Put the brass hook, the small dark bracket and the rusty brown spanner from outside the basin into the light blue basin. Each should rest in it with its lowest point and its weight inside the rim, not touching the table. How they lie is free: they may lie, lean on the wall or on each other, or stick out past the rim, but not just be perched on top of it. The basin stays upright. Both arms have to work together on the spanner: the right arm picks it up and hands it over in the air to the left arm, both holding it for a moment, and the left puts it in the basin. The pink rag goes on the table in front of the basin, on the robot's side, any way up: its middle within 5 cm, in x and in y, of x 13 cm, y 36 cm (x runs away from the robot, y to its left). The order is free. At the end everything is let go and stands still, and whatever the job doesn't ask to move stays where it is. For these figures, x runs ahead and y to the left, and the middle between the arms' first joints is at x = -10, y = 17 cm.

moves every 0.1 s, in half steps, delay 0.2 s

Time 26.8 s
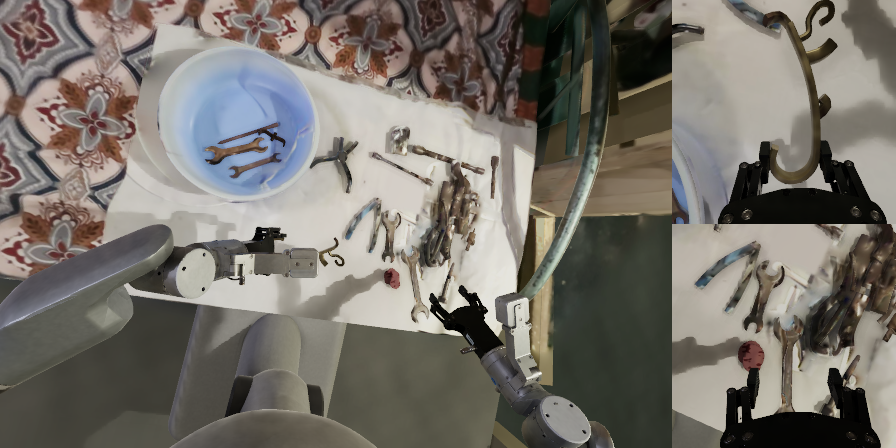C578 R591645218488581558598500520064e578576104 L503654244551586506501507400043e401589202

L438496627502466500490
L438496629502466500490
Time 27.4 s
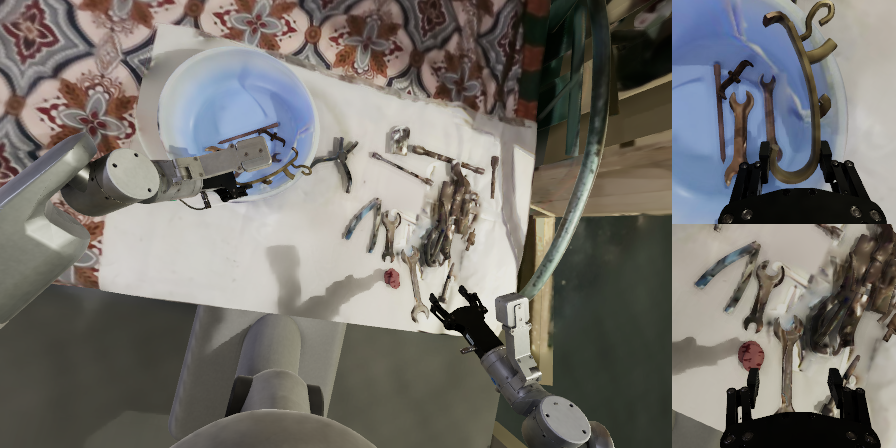C578 R591645218488581558598500520064e578576104 L484654281545586524535507407043e403589206

L447530621496472501490
L460562596490480502490
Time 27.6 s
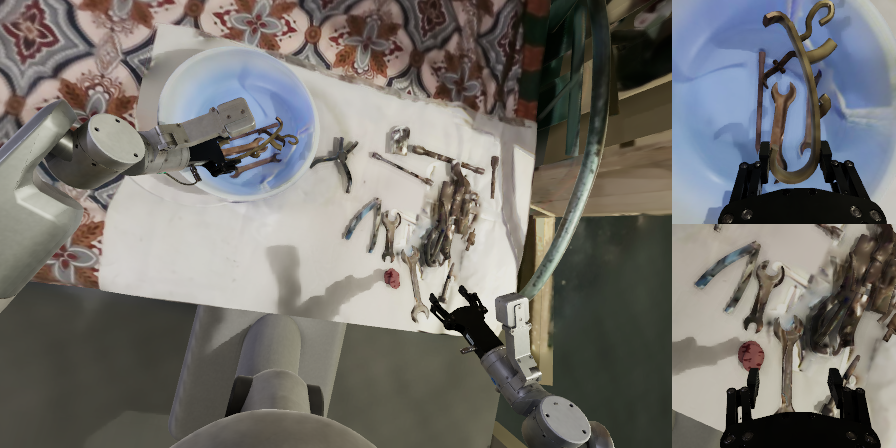C578 R591645218488581558598500520064e578576104 L477655293541586528546507411043e406590209

L471590571484488503490
L487582539488494502490
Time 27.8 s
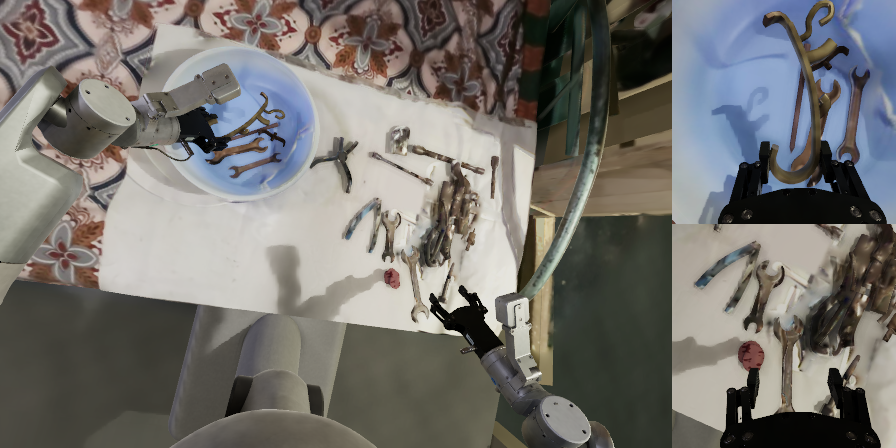C578 R591645218488581558598500520064e578576104 L472660304538588530554505416043e411590215

L497554525496498501490
L504526509498500500514
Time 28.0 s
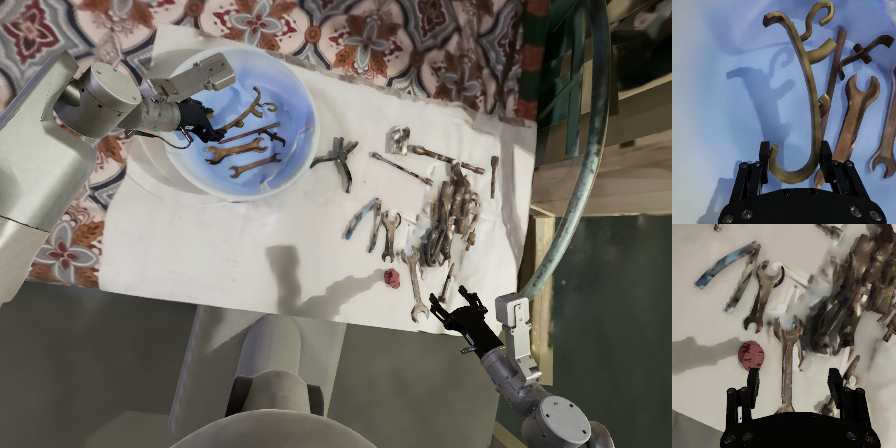C578 R591645218488581558598500520064e578576104 L469670309536590526556501417043e417590221

L503506504500500500513
L503496505502500500512
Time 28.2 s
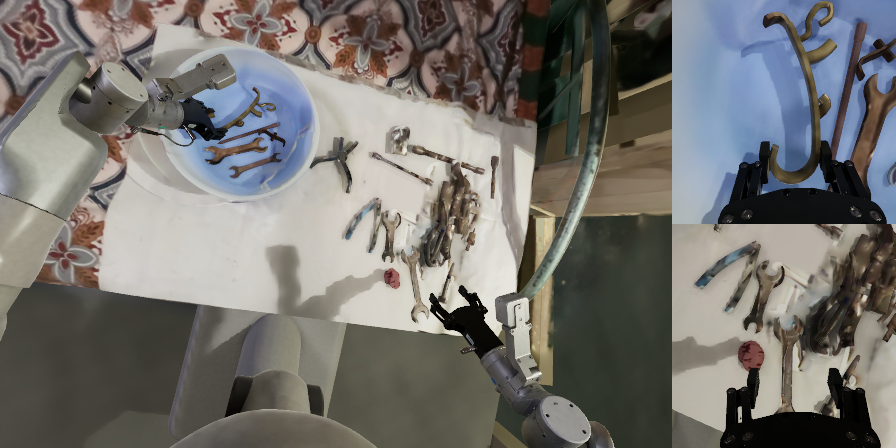C578 R591645218488581558598500520064e578576104 L469675310536590525557500418043e420590223

hold
hold
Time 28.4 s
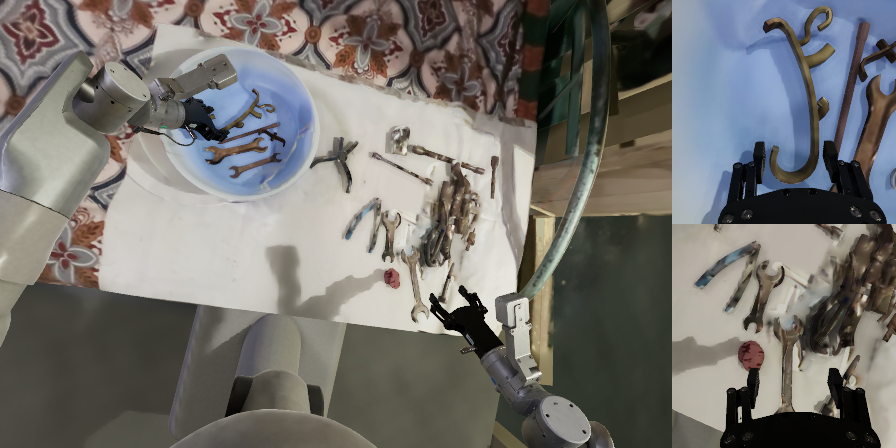C578 R591645218488581558598500520064e578576104 L469675311536590525557500418054e421589224

hold
hold
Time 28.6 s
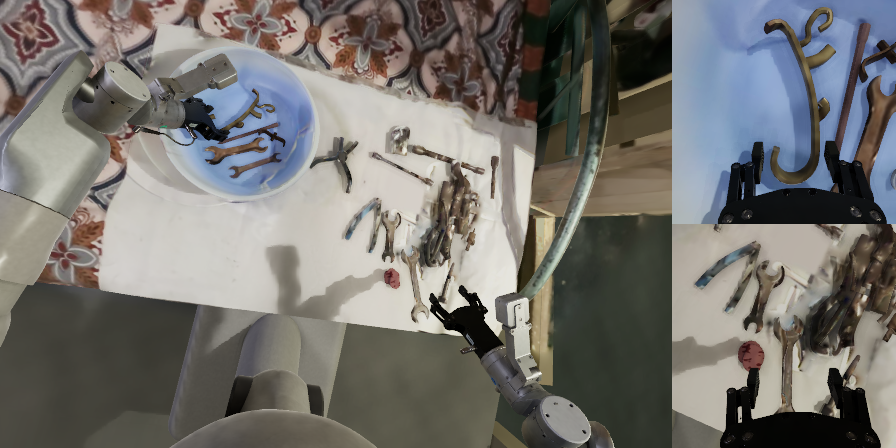C578 R591645218488581558598500520064e578576104 L469675311536590525557501418055e421589224

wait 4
R488514502502488487500 L498472498505502495500
R476530505504478477500 L495442497510502488500
R464542503501470475500 L483406495515502483513
R462548502499466474500 L478384492518504480513
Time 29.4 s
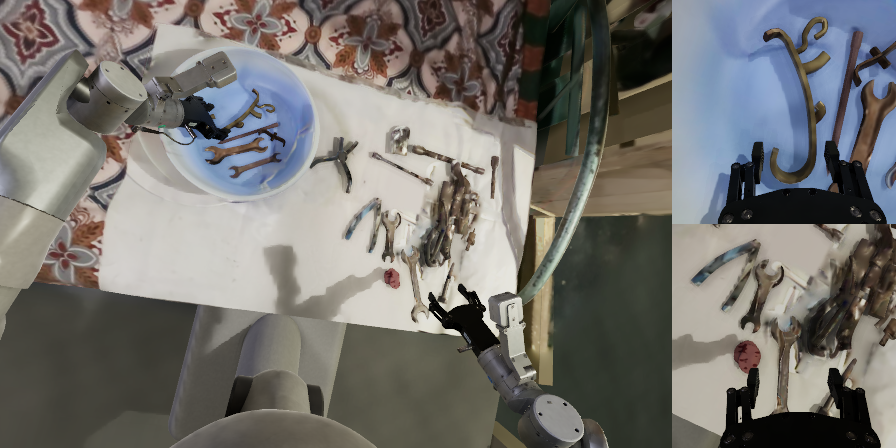C578 R590646218490580559597493525064e579575105 L469671311539588527556501417055e418590222

R460548506493464473500 L467374488514506481510
R459546510487464476500 L464376485511506482500
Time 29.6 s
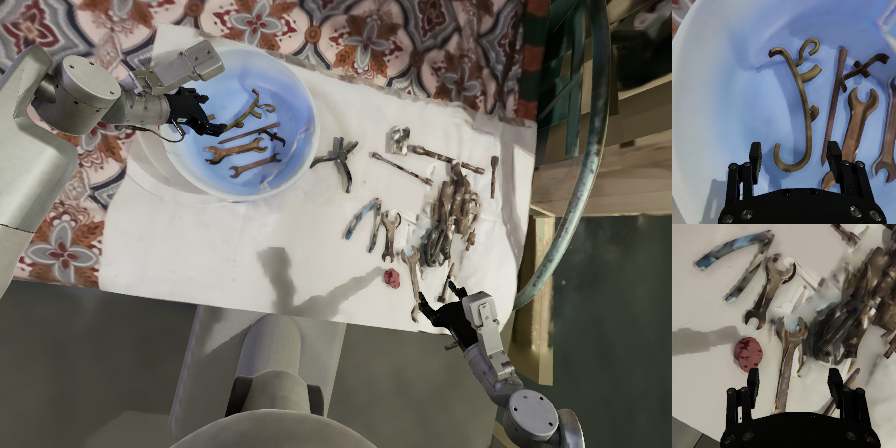C578 R586651218492581558592484536064e582574105 L468660311545583532556502417063e412589218

R462542516482466479500 L465400491508504488500
R466540515478466482500 L469426490502502491500
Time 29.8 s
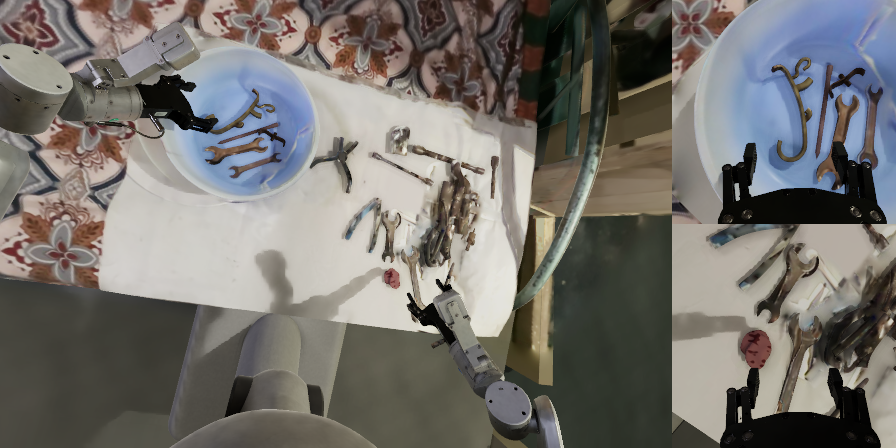C578 R583655218493583555587478545064e585574107 L467650310551579534554501416068e406587214

R471534518479468486500 L482462493
R475530517477472486500 L492490500
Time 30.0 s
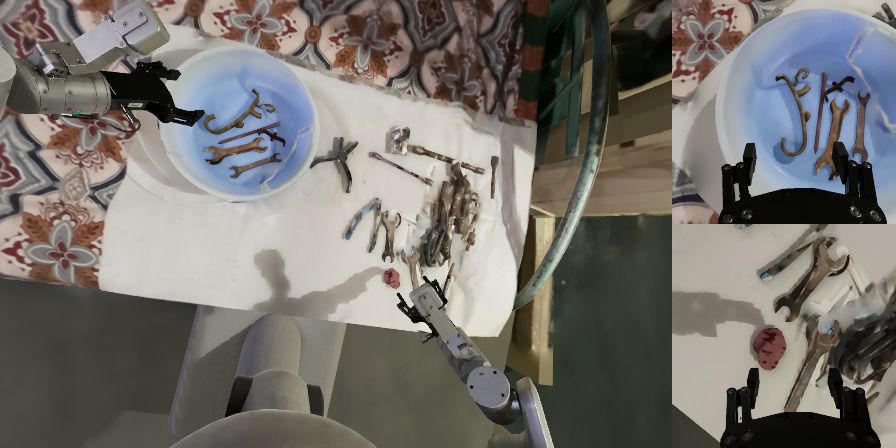C578 R578662218493589545577476560064e592577114 L463637309556575536553501415069e400584211

R489514516486484493500 L499500496
R500498518 L500500498
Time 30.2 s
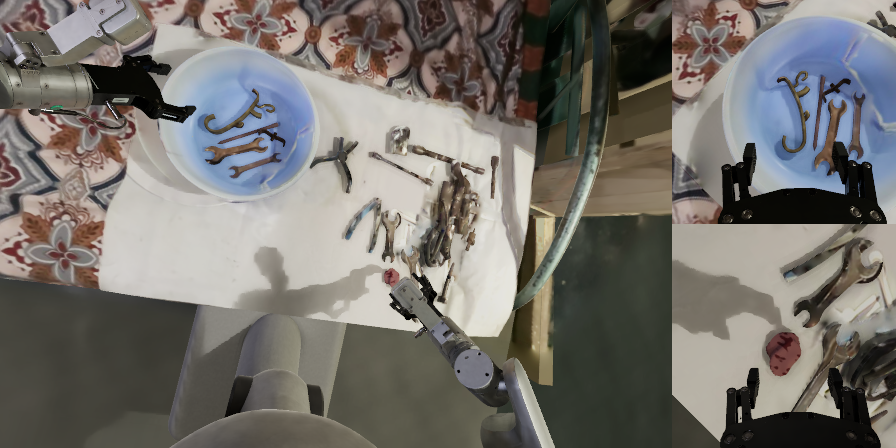C578 R574666218492593535569479570064e597579121 L461634309557574536553500415069e398583210

R504498507
R503498505
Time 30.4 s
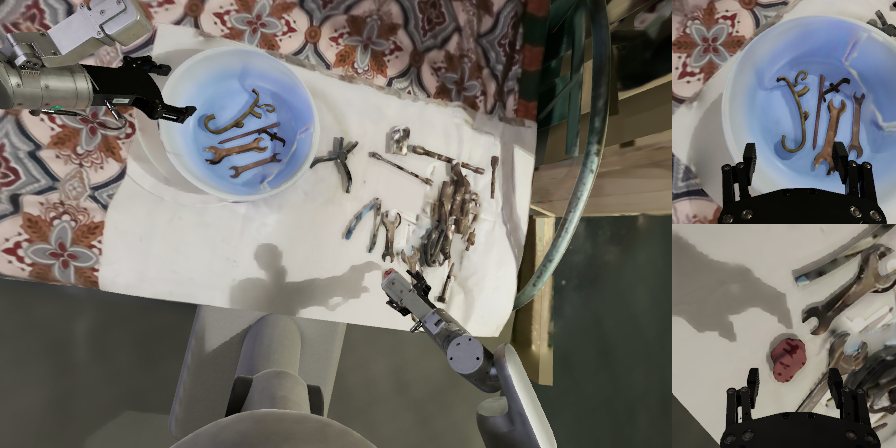C578 R573667220493595532565480573064e599580126 L461634308557574536553500415069e398583210

R503498505
R503498505
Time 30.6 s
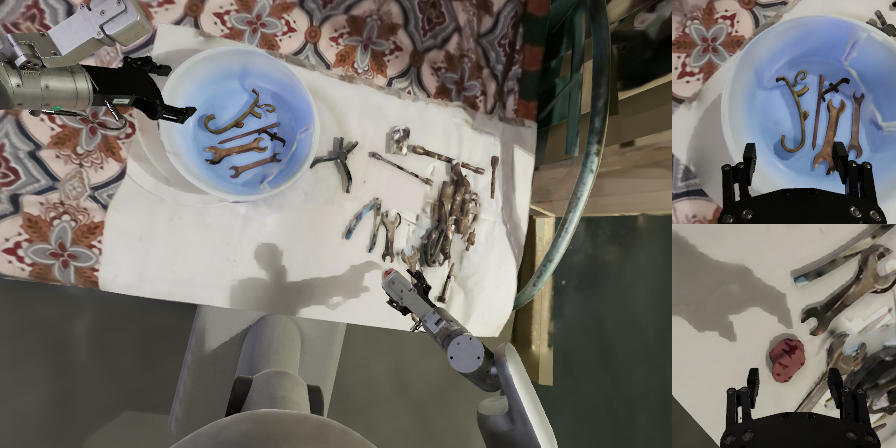C578 R573667220493595532565481573064e599580127 L461634308557574536553500415069e398583210

hold
hold
